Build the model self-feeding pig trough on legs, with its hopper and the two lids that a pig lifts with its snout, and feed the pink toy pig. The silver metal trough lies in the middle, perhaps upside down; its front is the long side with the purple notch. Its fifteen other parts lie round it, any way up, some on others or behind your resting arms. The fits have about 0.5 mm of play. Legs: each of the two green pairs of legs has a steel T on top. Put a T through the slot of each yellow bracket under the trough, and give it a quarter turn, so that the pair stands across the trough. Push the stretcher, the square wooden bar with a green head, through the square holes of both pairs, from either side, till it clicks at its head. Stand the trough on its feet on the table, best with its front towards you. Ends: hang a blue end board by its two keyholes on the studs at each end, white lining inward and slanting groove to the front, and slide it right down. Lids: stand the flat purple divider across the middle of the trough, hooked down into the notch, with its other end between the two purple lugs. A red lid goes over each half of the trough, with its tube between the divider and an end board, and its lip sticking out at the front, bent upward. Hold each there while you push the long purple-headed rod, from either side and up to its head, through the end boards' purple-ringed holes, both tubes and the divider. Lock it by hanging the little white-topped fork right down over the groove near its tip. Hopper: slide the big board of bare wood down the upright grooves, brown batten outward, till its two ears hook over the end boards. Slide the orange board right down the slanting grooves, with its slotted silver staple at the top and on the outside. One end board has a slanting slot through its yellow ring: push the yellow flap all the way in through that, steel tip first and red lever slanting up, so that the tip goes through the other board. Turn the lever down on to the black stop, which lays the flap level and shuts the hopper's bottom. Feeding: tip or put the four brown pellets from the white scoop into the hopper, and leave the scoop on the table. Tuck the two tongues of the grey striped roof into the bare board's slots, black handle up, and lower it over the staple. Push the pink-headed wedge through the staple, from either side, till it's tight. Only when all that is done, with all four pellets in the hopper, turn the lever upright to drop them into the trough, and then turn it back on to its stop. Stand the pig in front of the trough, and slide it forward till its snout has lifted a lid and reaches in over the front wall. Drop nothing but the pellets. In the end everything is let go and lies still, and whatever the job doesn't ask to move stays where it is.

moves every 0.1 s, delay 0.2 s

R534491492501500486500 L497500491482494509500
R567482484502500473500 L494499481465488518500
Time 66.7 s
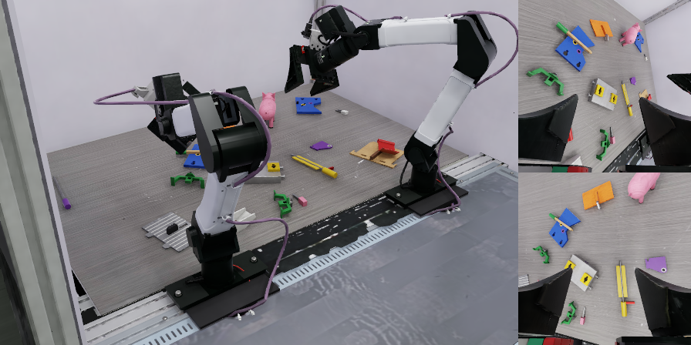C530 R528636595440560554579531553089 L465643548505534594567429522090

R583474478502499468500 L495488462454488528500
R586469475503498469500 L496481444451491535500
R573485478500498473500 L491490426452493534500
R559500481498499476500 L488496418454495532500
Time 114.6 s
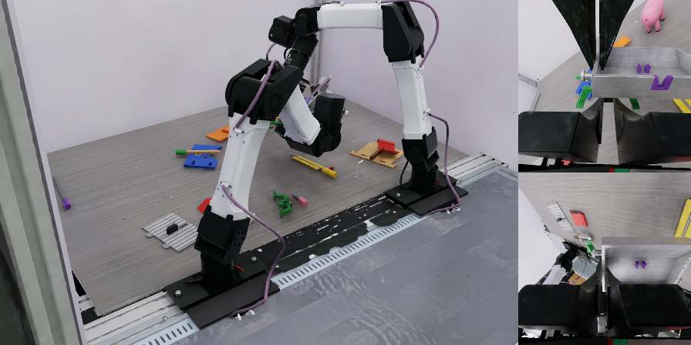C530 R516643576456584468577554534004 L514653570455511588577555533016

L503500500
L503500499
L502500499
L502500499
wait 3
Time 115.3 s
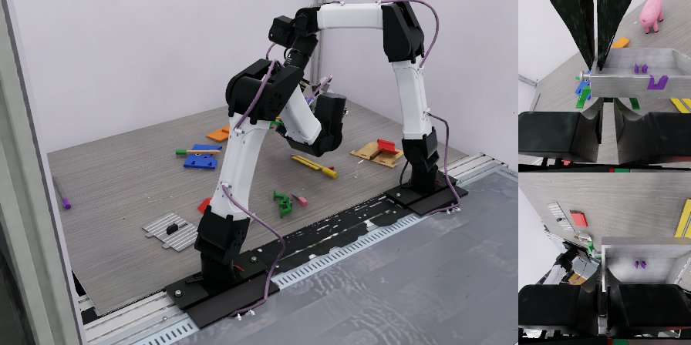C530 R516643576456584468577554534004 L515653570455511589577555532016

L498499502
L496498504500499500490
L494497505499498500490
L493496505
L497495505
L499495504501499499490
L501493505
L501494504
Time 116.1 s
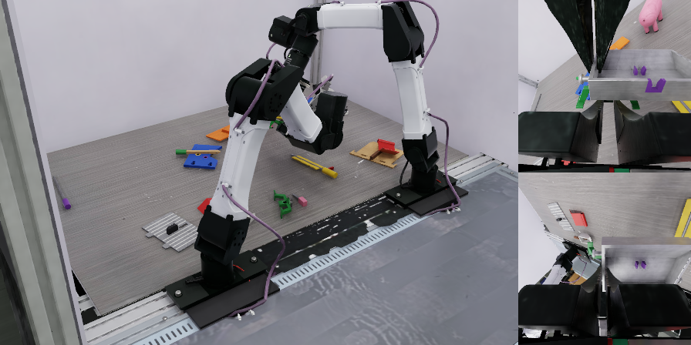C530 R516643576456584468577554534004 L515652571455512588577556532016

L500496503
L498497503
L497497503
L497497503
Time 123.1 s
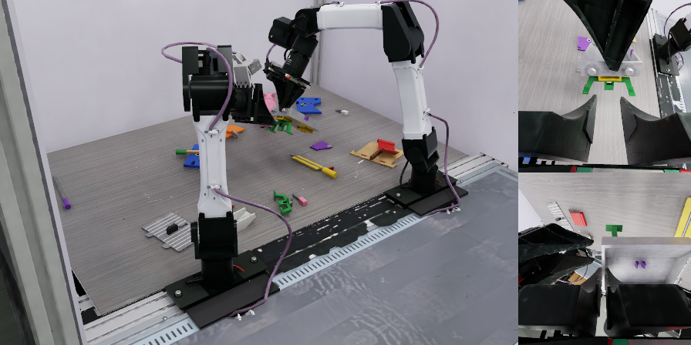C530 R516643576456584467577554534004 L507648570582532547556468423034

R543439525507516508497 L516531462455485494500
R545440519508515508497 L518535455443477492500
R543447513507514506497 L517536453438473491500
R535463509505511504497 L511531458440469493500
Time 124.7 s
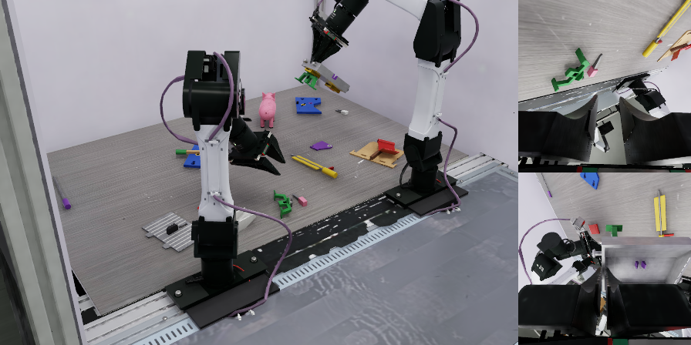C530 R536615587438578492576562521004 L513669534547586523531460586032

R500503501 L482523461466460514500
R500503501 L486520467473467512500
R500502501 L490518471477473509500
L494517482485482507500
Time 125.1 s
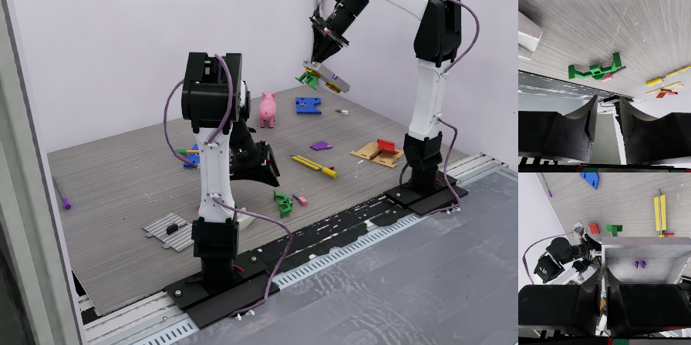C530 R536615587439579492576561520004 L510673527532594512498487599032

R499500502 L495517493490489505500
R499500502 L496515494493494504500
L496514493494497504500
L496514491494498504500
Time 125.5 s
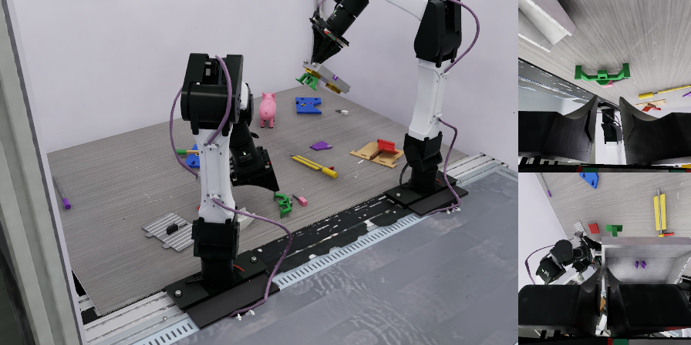C530 R536615587439579492576562520004 L510674526529595510484494599032

L496514489493499504500
L496514487492500504500
L496514487492500504500
L497512487493500504500
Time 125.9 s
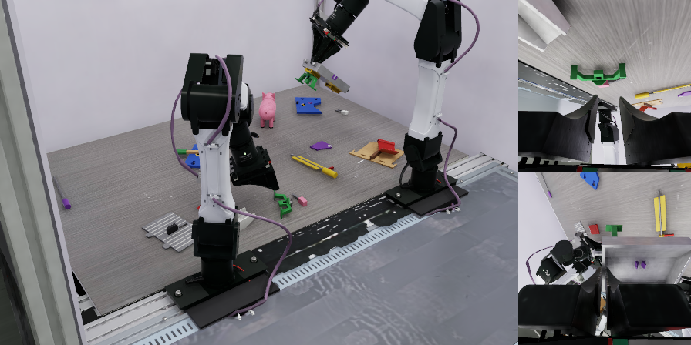C530 R536615587438578492576562520004 L510674527529595511483493598032

L498508489495500503500
L498504492496500502500
L498501495
L499500497
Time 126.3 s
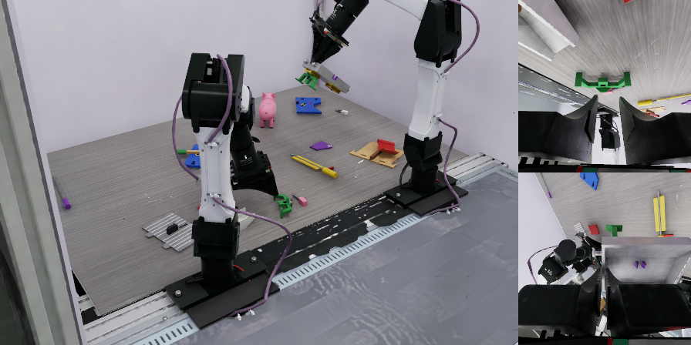C530 R536616587439579493576561520004 L510677525526596507483497599032

hold
hold
L500499502
L500499502
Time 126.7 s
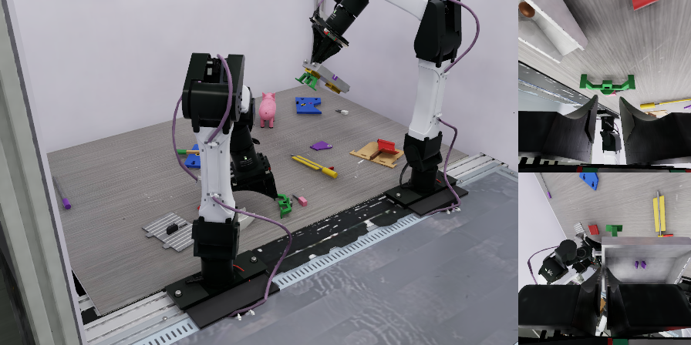C530 R536616587439579493576561520004 L509678524525597505483499599032

L500499503
L500498503
L500498503
L500498503
L501498502
L501498502
L501498502
L500498502
L501498502
L501498502
L503504504502500499500
L504510505502499499500
L504510504
L506514502
L508515498
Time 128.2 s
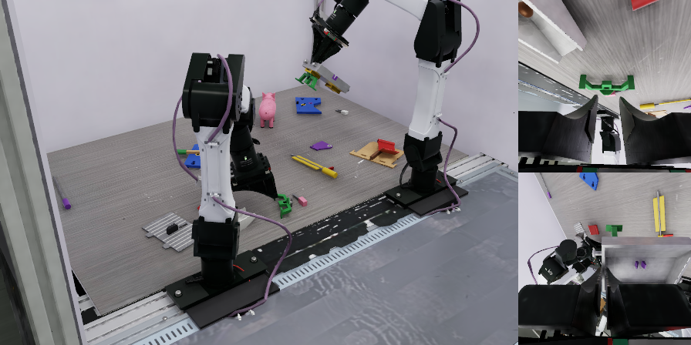C530 R536616587439579493576561520004 L509678525525597506482498598032

L508516495
L506516493
L504516493
L504516493
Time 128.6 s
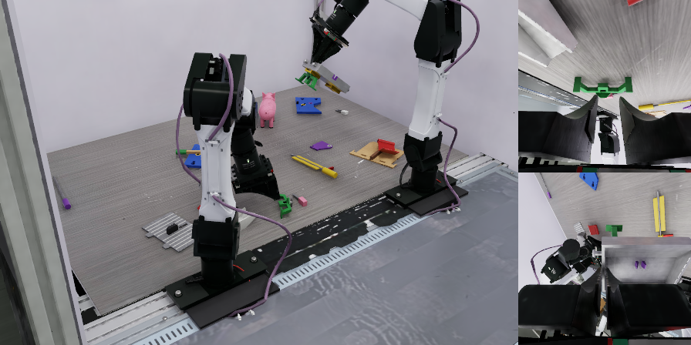C530 R536616587439579493576561520004 L511680526526596507482498598032

L504517493498500500500
L504515493
L502512494
L502510493
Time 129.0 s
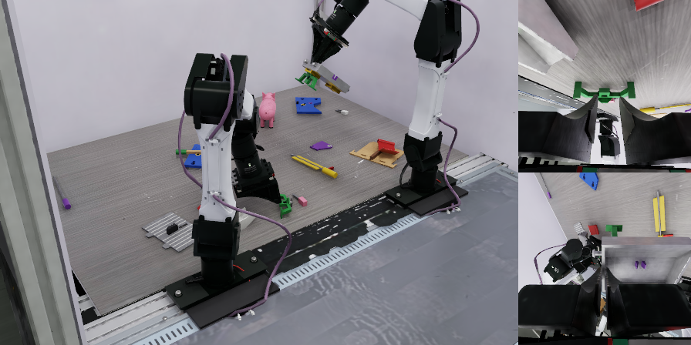C530 R536616587439579493576561520004 L512683526526596507482498598032

L501509493
L501509493
L501508492
L501507493
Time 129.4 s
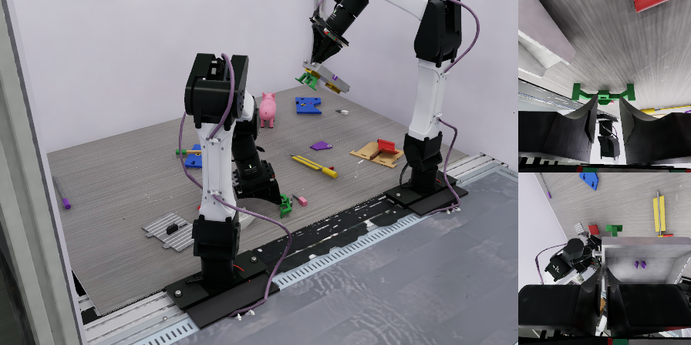C530 R536616587439579493576561520004 L512684526526596507482498598032

L501504496
hold
hold
hold
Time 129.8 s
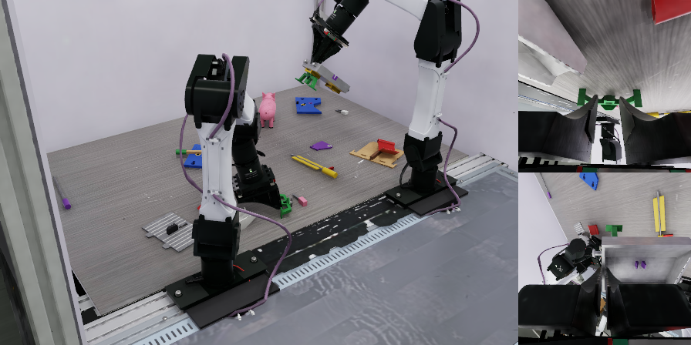C530 R536616587439579493576561520004 L512685524526597506482499598032

hold
hold
L500500499499500500468
L500500499499500500468
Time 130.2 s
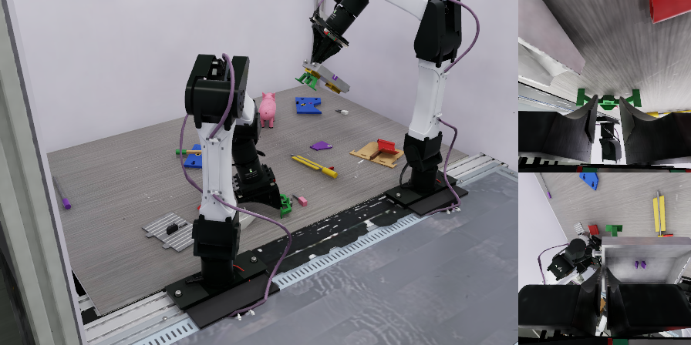C530 R536616587439579493576561520004 L512685524526596506482499598032

L500500500500500500480
L500499501500500500485
L500499500500500500485
L500499500500500500485
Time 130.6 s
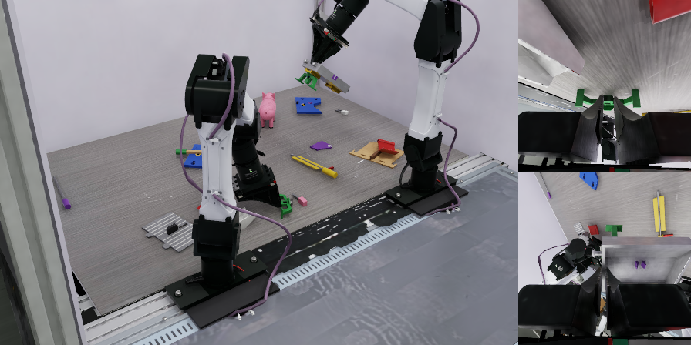C530 R536616587439579493576561520004 L512685524526596506482499598016

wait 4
R478522508508509504497 L501481499499500500490
R455544516516519509497 L503462498498500499490
R439550508519525521497 L503451498499501499490
R427533501522528535497 L503445500
R433501496521528550497 L492454493502502498490
R440478490518528560497 L482465486501503499490
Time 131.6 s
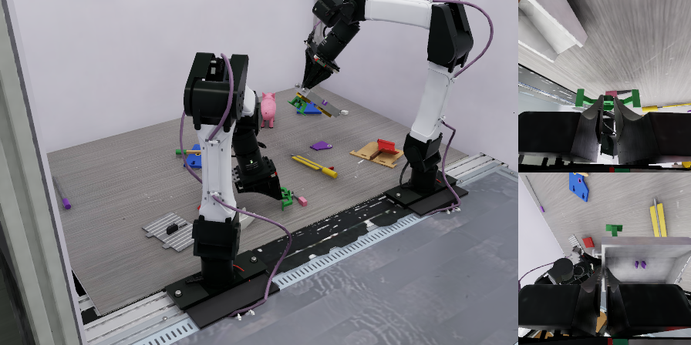C530 R528637582438578505578561515004 L513676525526596506482498598016

R455465481512523562497 L469470486508503499490
R469457473507518562497 L460470490515504499490
R482450473503514559497 L454473520532505500490
R492443478501512555497 L452479546543507502490
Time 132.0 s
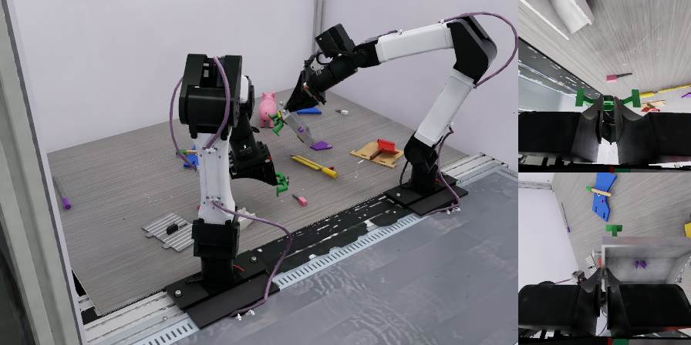C530 R518644574418553523556582511004 L506666523527596512482492598016

R499440484500510549497 L459492573550508504490
R503439490499508544497 L466497593555509506490
R506443494499506537497 L477491599561510509490
R509450494498505532497 L481481601566509510490
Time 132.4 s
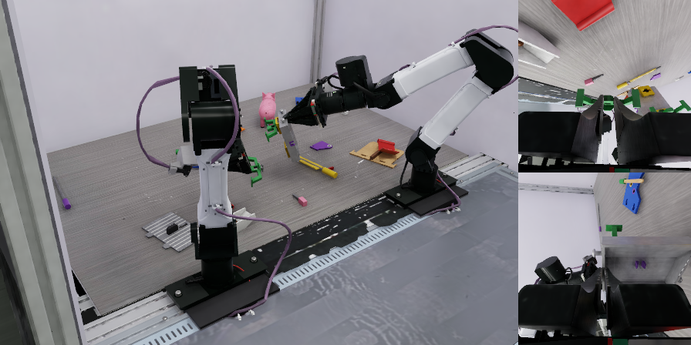C530 R518642564407524527526596505004 L492666535526587543482460590016

R507456497500504525497 L494463590572511510490
R504461500501504520497 L504448582577512511490
R501466504502504516497 L512438561579512509490
R501470505502504513497 L518431543581512508490
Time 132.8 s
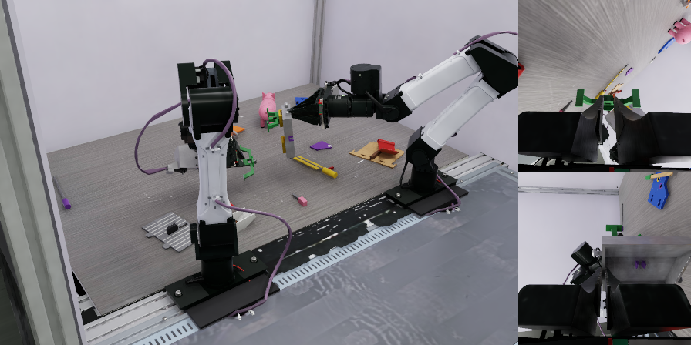C530 R520637562404510527511599502004 L490671555527564572490427568016

R501474504502503512497 L521432524576511508490
R501475504503503511497 L525433509571511507490
R501476503503503511497 L528436502561508507490
R501479502503502509497 L529438499551506506490
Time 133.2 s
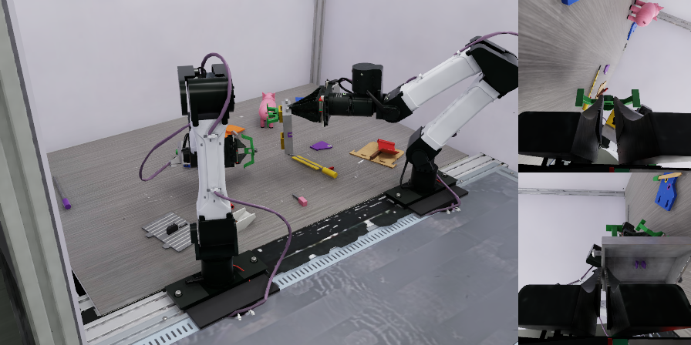C530 R520635562404506529507600501004 L492668565529534589496407537016

R501484501502501507497 L523442497541504505490
R501488500501501505497 L513446499532501503490
R500493500501500503497 L499453502524498502490
L494465502518497501490
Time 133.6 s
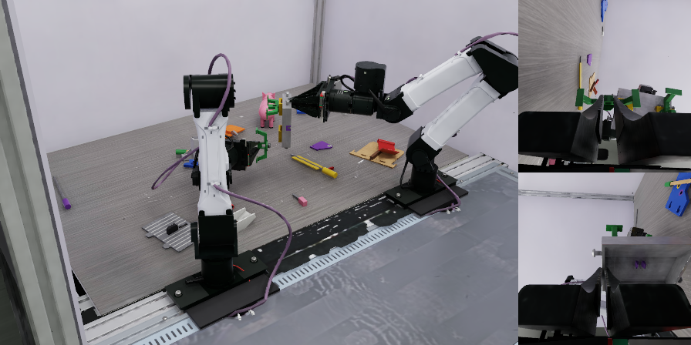C530 R520630563405499531500600504004 L501662565537509593500400509016

L494474502513497501490
R500504500 L494478501511497501490
R500504500 L495483501509498501490
R500504500 L496486500507498501490
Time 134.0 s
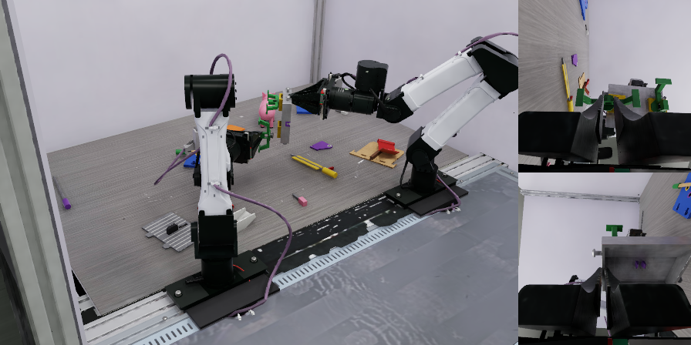C530 R520628563405497531498600504004 L501657565536500593500400500016

R500503500 L497490500505499501490
R499503499 L497495500503499501490
R499503499 L498498500
R499503499
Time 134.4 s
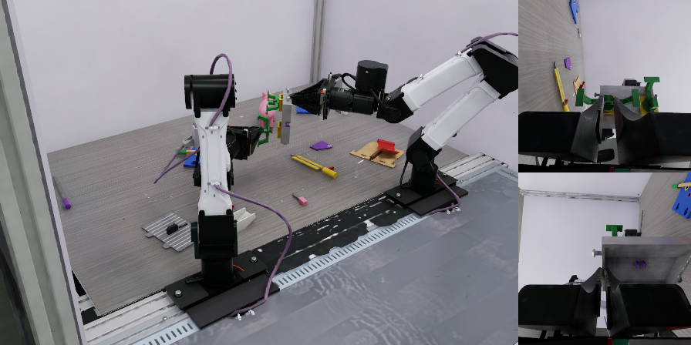C530 R520629563405497531498600504004 L500653565535495594501400494016

R500503500
R500503500
R500503500
R499503499
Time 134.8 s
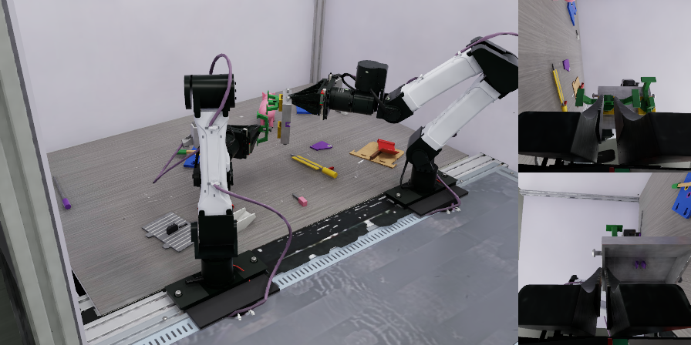C530 R520629563405497531498600504004 L500653565535494594501400493016

R499503499
R500502499
hold
hold
hold
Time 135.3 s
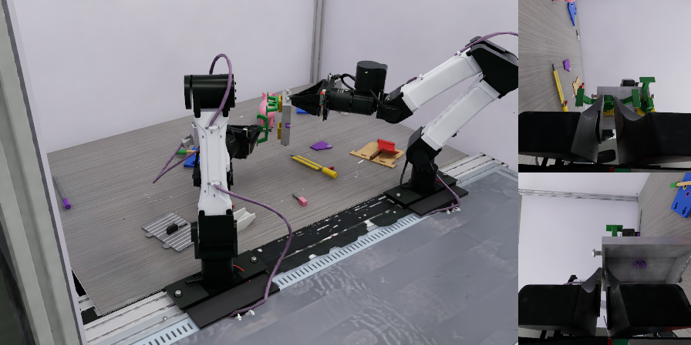C530 R520630563405498531499600504004 L500653565535494594501400493016

hold
hold
R500498500
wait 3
L501502501499499499490
L502503502
L505504502
L506506501498499498490
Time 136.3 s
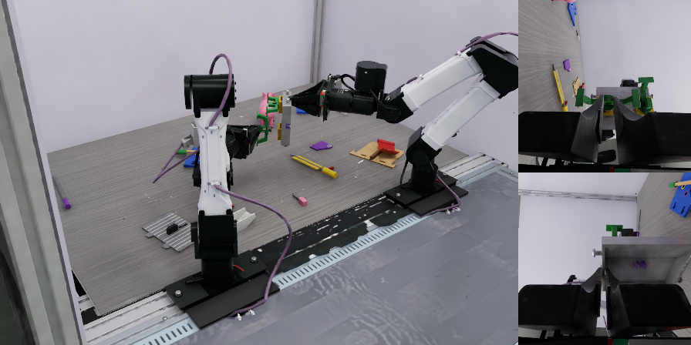C530 R520630563405498531500600504004 L500653566534494594501400493016

L507506501
L509504500
L510502499500501499490
L508501499
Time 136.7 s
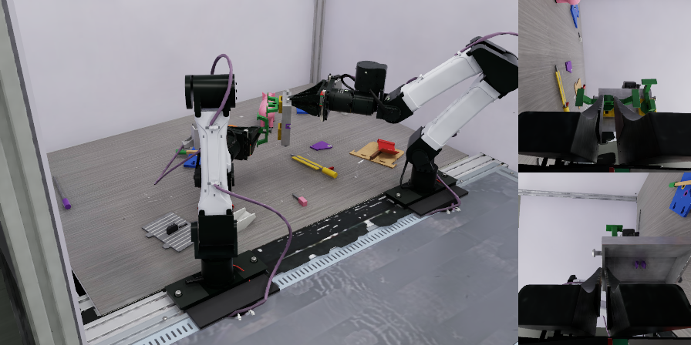C530 R520630563405498531500600504004 L500654566533495594501400494016

L507501499
L504500500
L504499500
L504499500
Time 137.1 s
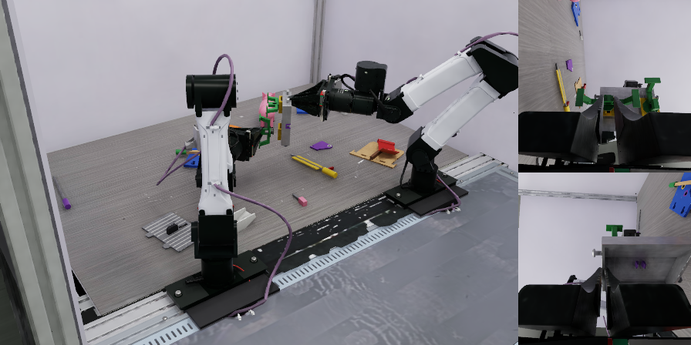C530 R520630563405498531500600504004 L501655566533496594501400495016

L504498500
L504498500
L503497500
L501496500
L500495500
L500494500
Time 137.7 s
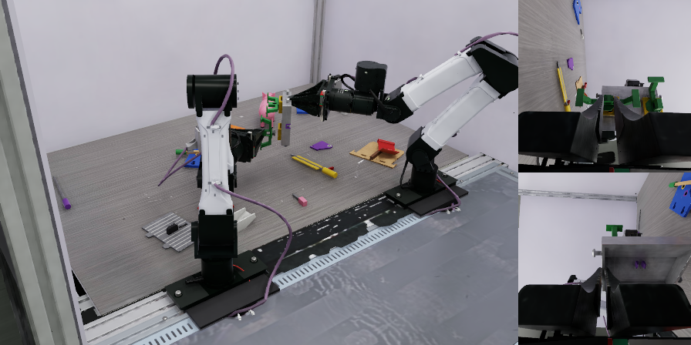C530 R520630563405498531499600504004 L502656566533497594501400496016

L500494500
L500494500
L500494500
L500494500
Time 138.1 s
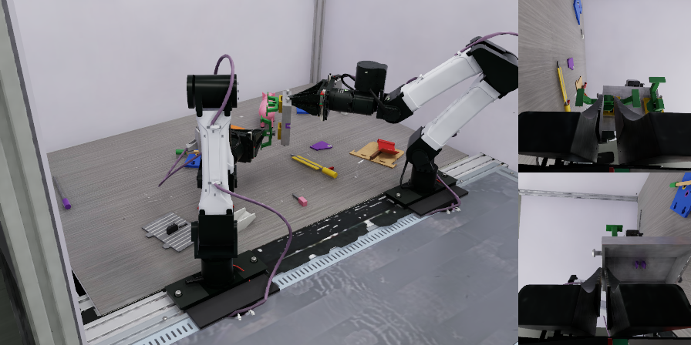C530 R520630563405498531499600504004 L503656566533497594500400496016

L500494500
L500495500
L500495500
L500494500
L500495500
L500495500
L500495500
L500495500
L500495500
L500495500
L500495500
L500495500
L500492499503500500490
L501490499504500501490
L501489499505500501490
L502487498505501501490
L502487498505500501490
L501487498505500501490
L501488499505500501490
L500489499505500501490
L500489499505500501490
L500489499505500501490
L500489499504500501490
L500490499504500501490
L500491499504500501490
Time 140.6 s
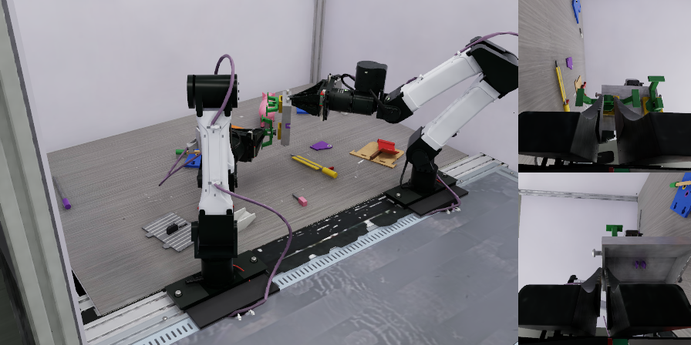C530 R520630563405498531499600504004 L503655566534496594500400496016

L500496499
hold
hold
L500498499
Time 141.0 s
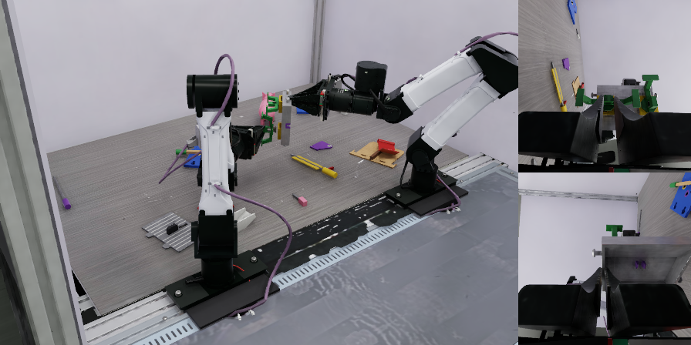C530 R520630563405498531499600504004 L503653566534494594501400493016

L500498499
L500498499
L500498499
L500498499
L500498499
L500497500
L500497500
L500497500
L500496500
L500496500
L500496500
L500496500
L500495500
L500494500
L500493500
